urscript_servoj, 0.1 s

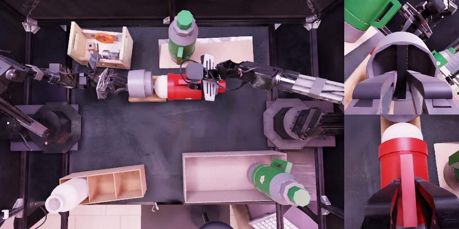R joints -27 -1 34 43 26 -62, 152 -60 120, 1 65 -76, 100 0 1, 14. L joints 58 19 63 63 -86 -53, 149 145 109, -3 -100 0, -70 2 71, 13. Camera -13 -3 857, 7 0 -100, -2 -100 0
servoj([-0.4788, -0.0163, 0.5895, 0.7468, 0.4512, -1.0860]) # right
rq_move(191) # right
servoj([1.0207, 0.3369, 1.1041, 1.0964, -1.4934, -0.9313]) # left
rq_move(199) # left

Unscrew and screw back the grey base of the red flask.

servoj([-0.4779, -0.0236, 0.5912, 0.7532, 0.4454, -1.0915]) # right
rq_move(255) # right
servoj([0.9939, 0.3419, 1.0768, 1.0785, -1.4890, -0.9410]) # left
rq_move(255) # left
